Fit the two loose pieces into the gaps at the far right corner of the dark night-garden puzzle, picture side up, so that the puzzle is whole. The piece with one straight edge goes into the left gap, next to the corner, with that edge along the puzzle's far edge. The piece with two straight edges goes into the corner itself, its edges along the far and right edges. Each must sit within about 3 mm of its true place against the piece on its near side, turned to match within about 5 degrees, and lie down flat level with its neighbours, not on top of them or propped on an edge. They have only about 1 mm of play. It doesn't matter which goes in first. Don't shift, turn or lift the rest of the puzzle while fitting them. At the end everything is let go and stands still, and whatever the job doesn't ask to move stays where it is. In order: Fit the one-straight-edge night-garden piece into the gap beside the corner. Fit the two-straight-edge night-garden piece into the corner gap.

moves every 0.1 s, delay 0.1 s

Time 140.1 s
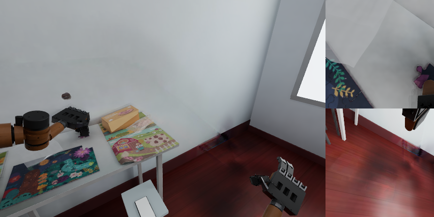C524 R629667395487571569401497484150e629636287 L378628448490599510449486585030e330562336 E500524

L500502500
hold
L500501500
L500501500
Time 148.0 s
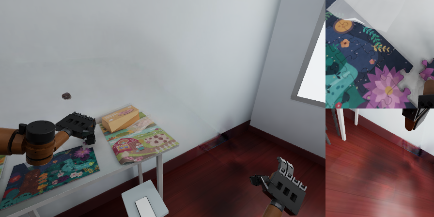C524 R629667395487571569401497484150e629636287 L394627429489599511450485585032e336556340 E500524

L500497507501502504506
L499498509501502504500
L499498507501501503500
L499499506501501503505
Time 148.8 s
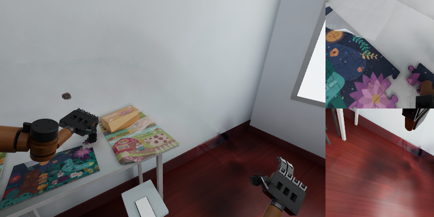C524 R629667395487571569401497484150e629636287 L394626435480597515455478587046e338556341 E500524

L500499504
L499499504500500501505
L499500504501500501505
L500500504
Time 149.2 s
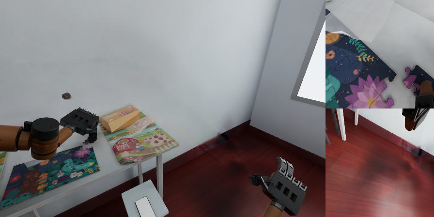C524 R629667395487571569401497484150e629636287 L394626437479597515456477587050e338556341 E500524

L500500503500501501500
L500499503
L499499503
L500499503
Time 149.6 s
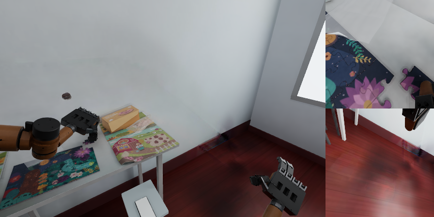C524 R629667395487571569401497484150e629636287 L394626438478596516457476587051e338556341 E500524

L500500502500500501500
L500500502
L500500502
L500499502501501501500e498504499
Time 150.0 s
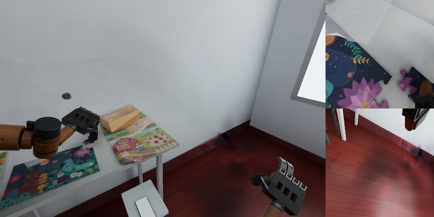C524 R629667395487571569401497484150e629636287 L394626439478596516457476587051e339556341 E500524

L500499503e498504499
L499500503
L499500502
L500500502
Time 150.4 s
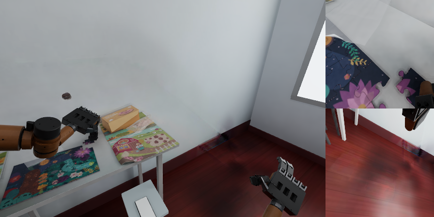C524 R629667395487571569401497484150e629636287 L393625440477596517458474587051e339557341 E500524

L500500502500500501500
hold
hold
hold
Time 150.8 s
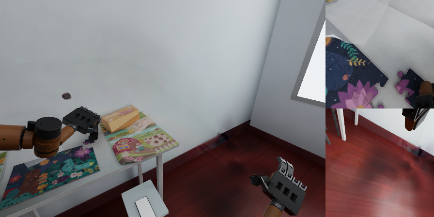C524 R629667395487571569401497484150e629636287 L393626441476596517459474587051e339557341 E500524

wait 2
L500500502500501500500
L500500503
L499500503500502500500
L499501502
L499500502
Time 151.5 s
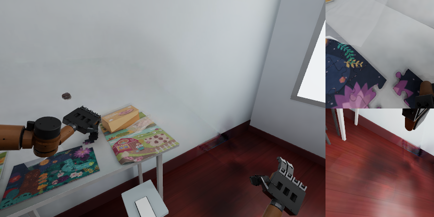C524 R629667395487571569401497484150e629636287 L393626442477596518461474588051e338557341 E500524

L500500502500501500500
L500501502
L499501502500501500500
L499501502500502500500
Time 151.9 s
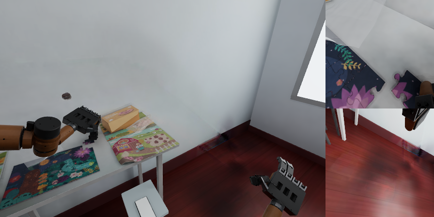C524 R629667395487571569401497484150e629636287 L393626443477596518462474589051e338558341 E500524

L499500502
L499501501
L500502501
L500502500
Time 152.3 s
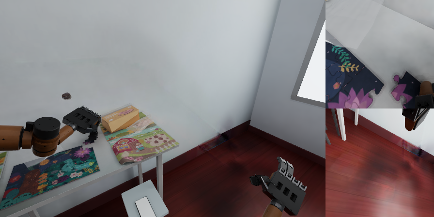C524 R629667395487571569401497484150e629636287 L393627444477596518463474589051e337558341 E500524

hold
hold
L500501500
hold
hold
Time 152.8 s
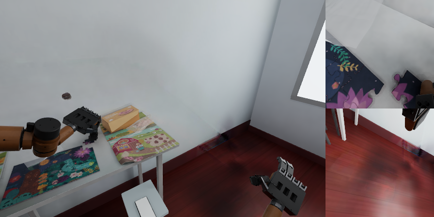C524 R629667395487571569401497484150e629636287 L393627444477596518463474589051e338559341 E500524

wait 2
L500500501
L500500502
L500500502
L500500502
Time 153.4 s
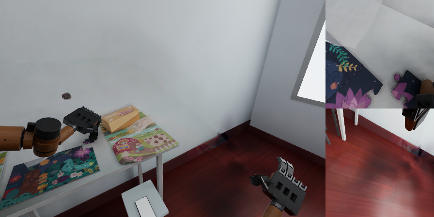C524 R629667395487571569401497484150e629636287 L393627444477596518463474589051e338559341 E500524

L500500502
L500500502
L500500502
L500500502
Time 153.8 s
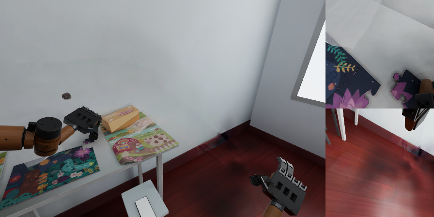C524 R629667395487571569401497484150e629636287 L393627445477596518463474589051e338559341 E500524

hold
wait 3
L501500500
L502500499
L502500498
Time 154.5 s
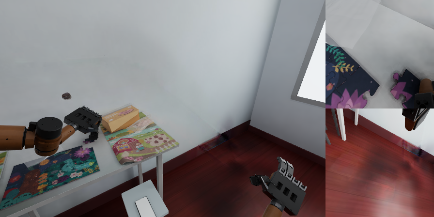C524 R629667395487571569401497484150e629636287 L393627445477596518463474589051e339559341 E500524

L502499499
L502499499
L502500498
L502500498
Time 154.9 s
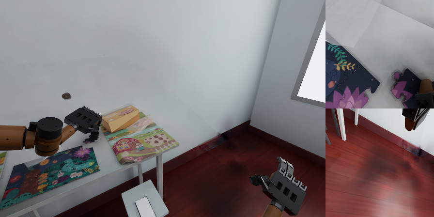C524 R629667395487571569401497484150e629636287 L394627445477596518463474589051e339559341 E500524

hold
hold
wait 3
L501500496
L501500493500498500500
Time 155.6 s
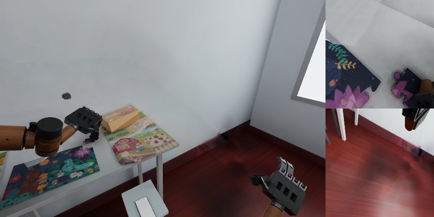C524 R629667395487571569401497484150e629636287 L394627444477596518463474589051e339559342 E500524

L500499493
L501499494500498500500
L500500495
L501500494500499500500
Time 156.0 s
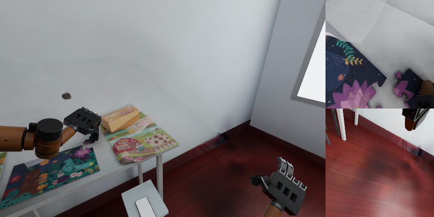C524 R629667395487571569401497484150e629636287 L394627441476596518460474588051e340558342 E500524

L501500495
L501500496500498500500
L500500496
L501500496
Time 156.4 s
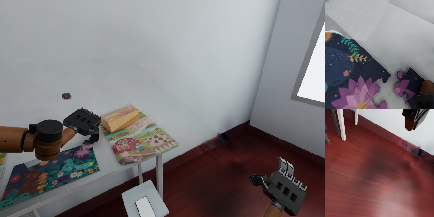C524 R629667395487571569401497484150e629636287 L394627439476596517458474587051e340558342 E500524

L501500497
L500500497500499500500
L500500497
L501500498
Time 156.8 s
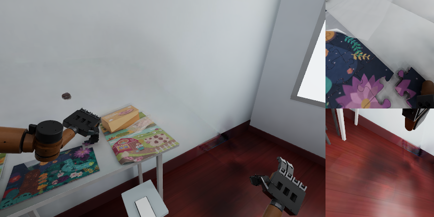C524 R629667395487571569401497484150e629636287 L395627438476596517457474586051e340558342 E500524

L500499498500499500500
L500499497
L501500497
L501500498
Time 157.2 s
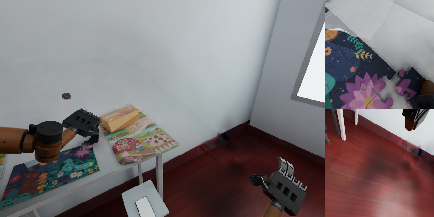C524 R629667395487571569401497484150e629636287 L395627437476596517456474586051e341558342 E500524

L500500498500499500500
L500500497e504496502
L501500497
L500500498499499500500
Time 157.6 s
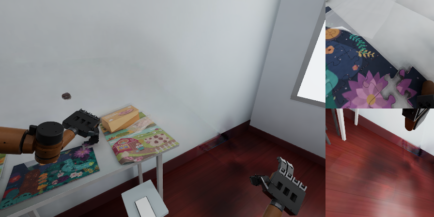C524 R629667395487571569401497484150e629636287 L395627436476596517456474586051e341557342 E500524

L500500498
hold
hold
hold
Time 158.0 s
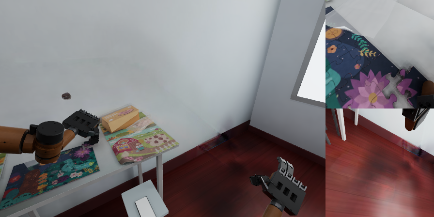C524 R629667395487571569401497484150e629636287 L395627435476596516455474585051e342557343 E500524

hold
L500499498
L500499496500499500500
L500500496
L501500496
L501500496
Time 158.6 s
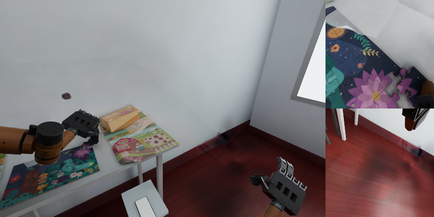C524 R629667395487571569401497484150e629636287 L395627434475596515454474585051e342557343 E500524

L500500497500499500500
L500500497
L501500497
L500500497
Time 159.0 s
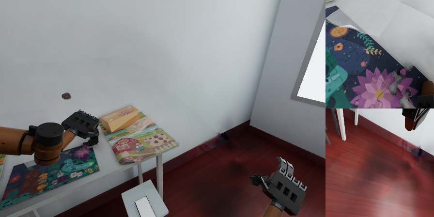C524 R629667395487571569401497484150e629636287 L395627433475596515453474585051e342556343 E500524

L500500498
L500499498500499500500
L500499497e505496502
L501500498
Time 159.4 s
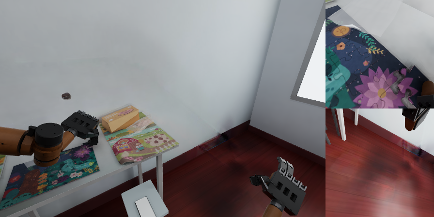C524 R629667395487571569401497484150e629636287 L395627432475596515452474584051e342556343 E500524

L501500498
L500500498
L500500498
L500500498500499500500
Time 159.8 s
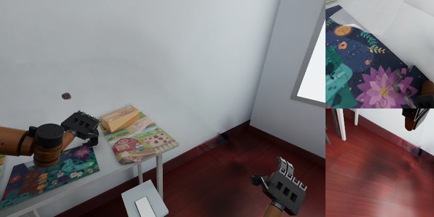C524 R629667395487571569401497484150e629636287 L395627431475596515452474584051e343555343 E500524

L500500497
L501500498
hold
hold
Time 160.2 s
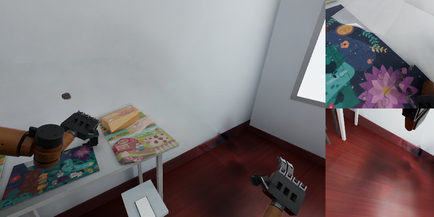C524 R629667395487571569401497484150e629636287 L395627430475596515452474584051e343555343 E500524

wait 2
L500500499
L500500498
hold
L500499499
L500499498
hold
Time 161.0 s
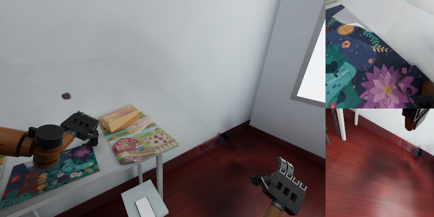C524 R629667395487571569401497484150e629636287 L395627429475596515452474584051e343555343 E500524

hold
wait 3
L501500499
hold
hold
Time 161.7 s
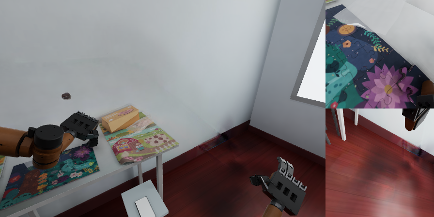C524 R629667395487571569401497484150e629636287 L395627429475596515452474584051e343555343 E500524

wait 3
L500498500
L500496500
L500495500
L500495500
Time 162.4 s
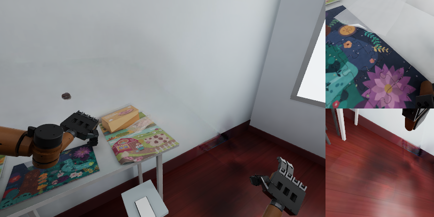C524 R629667395487571569401497484150e629636287 L395626429475596515452474584051e343555343 E500524

L500497500
hold
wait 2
L500482500
L500465500
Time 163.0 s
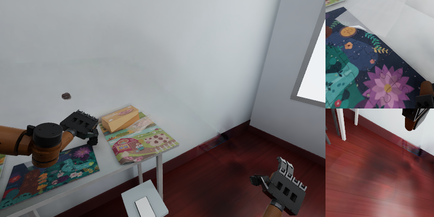C524 R629667395487571569401497484150e629636287 L395624429475596515452474584051e342553343 E500524

L503459499
L505459497
L509460493
L512460490
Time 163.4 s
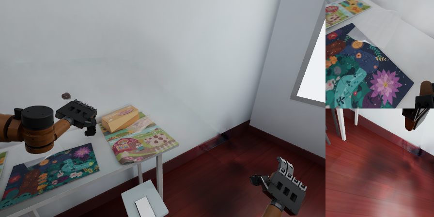C524 R630667395487571569401497484150e629636287 L397608427474595515452474584051e339546340 E500524

L508478494
L503495499
hold
hold
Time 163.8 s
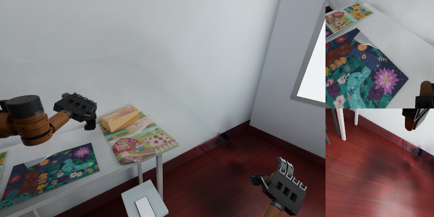C524 R629667395487571569401497484150e629636287 L399601425475596515452474584051e335552339 E500524

hold
hold
hold
hold
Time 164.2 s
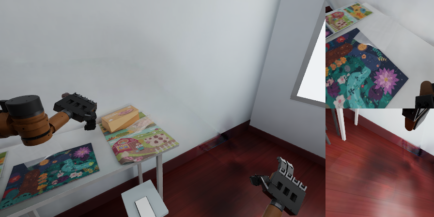C524 R629667395487571569401497484150e629636287 L399601425475596515452474584051e335552339 E500524

hold
hold
hold
hold
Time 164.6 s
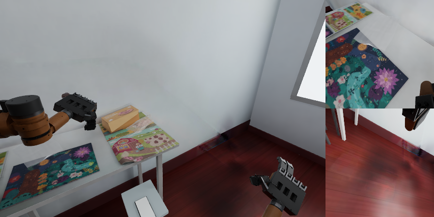C524 R629667395487571569401497484150e629636287 L399601425475596515452474584051e335552339 E500524

hold
hold
hold
hold
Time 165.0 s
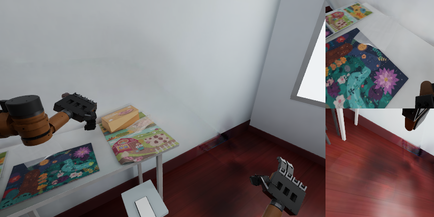C524 R629667395487571569401497484150e629636287 L399601425475596515452474584051e335552339 E500524

done
